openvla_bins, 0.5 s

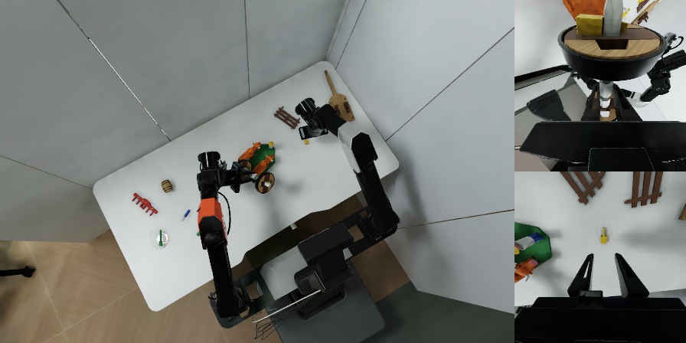R 215 -145 1444, -4 17 99, 97 -24 8, 34. L -18 16 1317, 86 -8 50, 13 -91 -38, 20. Camera 1462, 0 -22 -98

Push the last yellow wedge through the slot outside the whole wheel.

128 131 144 122 131 127 91 128 128 128 128 128 128 0
